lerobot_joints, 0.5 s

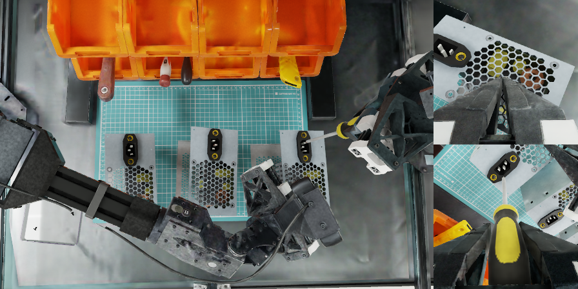R joints 15 -26 16 -4 85 -124, -58 -199 311, 0 26 -97, -76 63 17, 25. L joints -25 41 -33 49 61 -68, -136 -153 165, 43 -62 -65, -87 -48 -11, 0. Camera -161 1 806, 16 -2 -99, -2 -100 2
{"right_j1.pos": 15.3, "right_j2.pos": -25.8, "right_j3.pos": 15.7, "right_j4.pos": -4.4, "right_j5.pos": 85.0, "right_j6.pos": -123.9, "right_grip.pos": 45, "left_j1.pos": -24.8, "left_j2.pos": 41.5, "left_j3.pos": -32.9, "left_j4.pos": 49.0, "left_j5.pos": 60.9, "left_j6.pos": -67.9, "left_grip.pos": 0}

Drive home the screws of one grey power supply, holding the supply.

{"right_j1.pos": 11.9, "right_j2.pos": -26.0, "right_j3.pos": 17.8, "right_j4.pos": -3.0, "right_j5.pos": 83.8, "right_j6.pos": -125.3, "right_grip.pos": 0, "left_j1.pos": -24.9, "left_j2.pos": 41.7, "left_j3.pos": -33.2, "left_j4.pos": 48.2, "left_j5.pos": 61.6, "left_j6.pos": -67.6, "left_grip.pos": 0}
